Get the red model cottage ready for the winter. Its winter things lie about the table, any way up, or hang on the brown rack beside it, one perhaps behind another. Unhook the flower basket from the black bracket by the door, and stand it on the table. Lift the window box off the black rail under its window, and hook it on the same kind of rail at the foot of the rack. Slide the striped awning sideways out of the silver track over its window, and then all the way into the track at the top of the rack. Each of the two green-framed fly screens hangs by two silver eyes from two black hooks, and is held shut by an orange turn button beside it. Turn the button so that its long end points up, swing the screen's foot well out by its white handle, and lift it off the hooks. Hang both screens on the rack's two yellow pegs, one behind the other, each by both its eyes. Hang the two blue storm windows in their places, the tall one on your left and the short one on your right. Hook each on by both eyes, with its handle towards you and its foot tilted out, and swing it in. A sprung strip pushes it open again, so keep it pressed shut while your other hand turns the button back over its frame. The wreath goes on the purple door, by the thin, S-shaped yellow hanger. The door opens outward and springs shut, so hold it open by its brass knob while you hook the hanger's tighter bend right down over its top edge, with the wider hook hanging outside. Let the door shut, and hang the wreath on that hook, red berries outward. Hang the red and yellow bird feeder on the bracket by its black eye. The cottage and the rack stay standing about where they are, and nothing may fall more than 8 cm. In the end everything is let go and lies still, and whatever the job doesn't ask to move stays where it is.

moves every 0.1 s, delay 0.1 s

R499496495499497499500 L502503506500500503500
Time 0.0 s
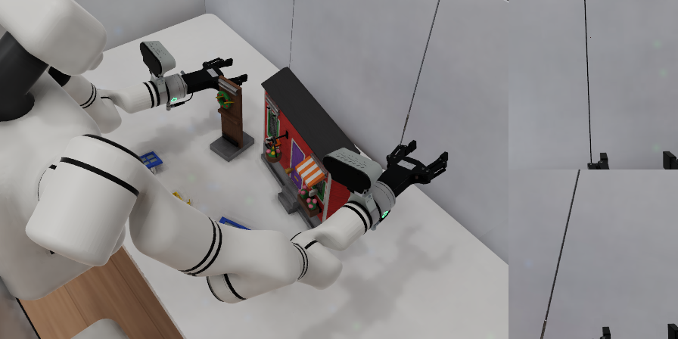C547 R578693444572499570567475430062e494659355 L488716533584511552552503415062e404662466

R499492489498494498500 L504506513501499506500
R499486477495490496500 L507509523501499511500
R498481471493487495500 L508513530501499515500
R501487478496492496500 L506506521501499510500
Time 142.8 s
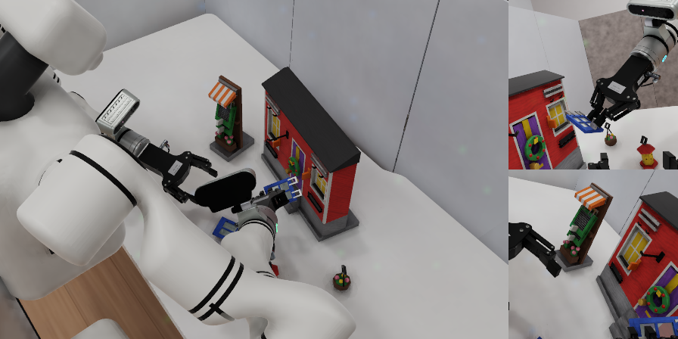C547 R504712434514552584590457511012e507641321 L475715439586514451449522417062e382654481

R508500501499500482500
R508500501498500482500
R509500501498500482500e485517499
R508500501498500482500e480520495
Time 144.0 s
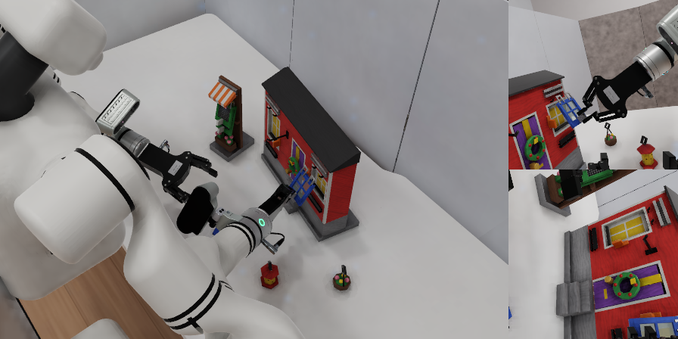C547 R514712434545540580545412518012e495655323 L475715439586514451449522417062e382654481

R503501500499501495500e487508497
hold
hold
hold
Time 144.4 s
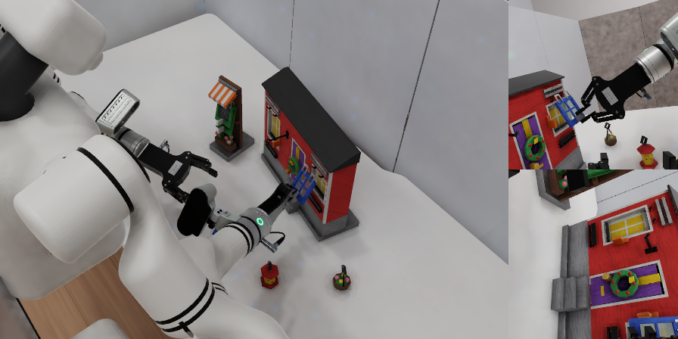C547 R515711435548538579540410519012e492657323 L475715439586514451449522417062e382654481

hold
R504501500499500501500
R508502501498500502500
R510499503
R508498503
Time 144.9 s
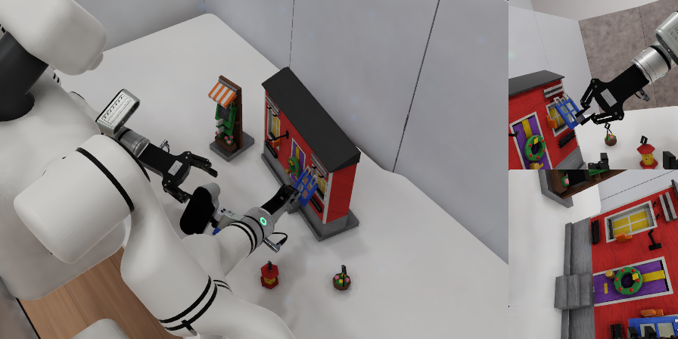C547 R517712435547540578542411520012e493656324 L475715439586514451449522417062e382654481

R506500502e496503499
R506502501e494503498
R504503501
R502502502
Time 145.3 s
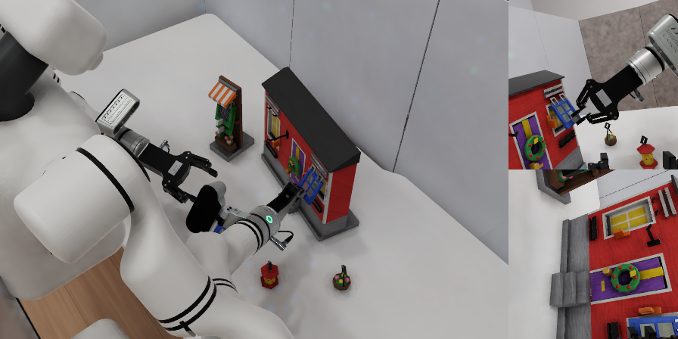C547 R518713435547540578541411521012e493657324 L475715439586514451449522417062e382654481

R501501501
R501501501
R501501500
R501501499
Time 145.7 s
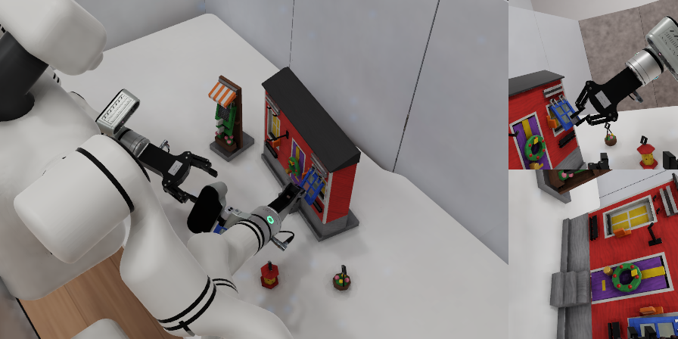C547 R519713436547540579541411520012e492657324 L475715439586514451449522417062e382654481

R502502500501502498500
R502502501502505496500
R501503503502507496500
R501503503502507496500
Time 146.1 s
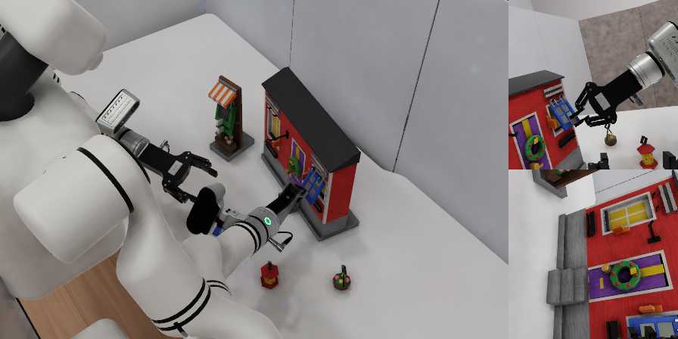C547 R519714436552537577538409517012e489659325 L475715439586514451449522417062e382654481

R500503503501504497500
R500502503501501498500
R500502502501499498500
R500502501501497497500e496501498
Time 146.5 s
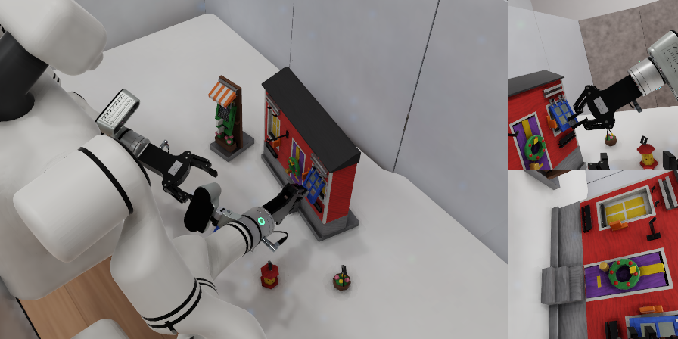C547 R520714437557532575534407513012e485663328 L475715439586514451449522417062e382654481

R501502500502495496500e499500497
R503503499502495495500
R503504499501495494500
R503503499500496495500
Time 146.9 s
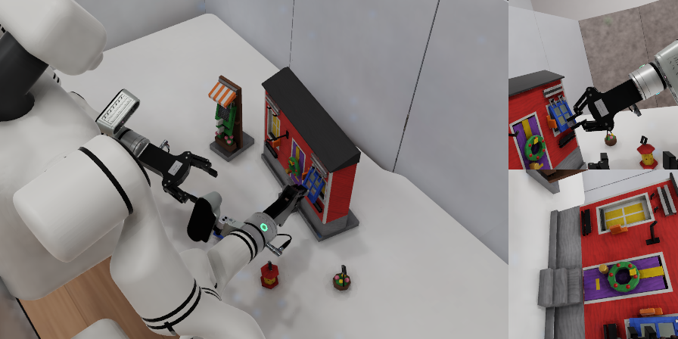C547 R520714438554526580529405512012e485663328 L475715439586514451449522417062e382654481

R503503499500498495500
R503503499501499495500
R504503501503500494500
R504503502503500493500e491507511
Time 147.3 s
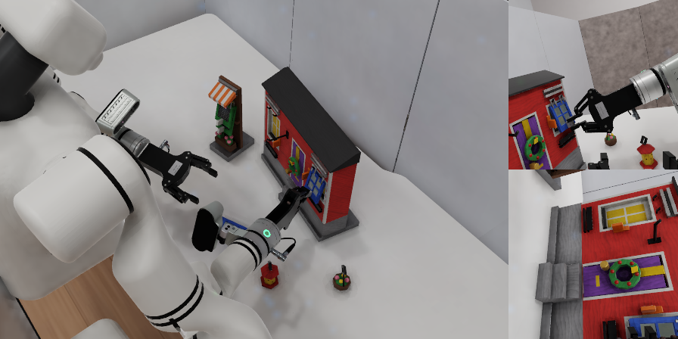C547 R522715437554521582522403510012e485663330 L475715439586514451449522417062e382654481

R504503502502500493500e490507510
R504503500502500495500
R503502500501500497500
hold
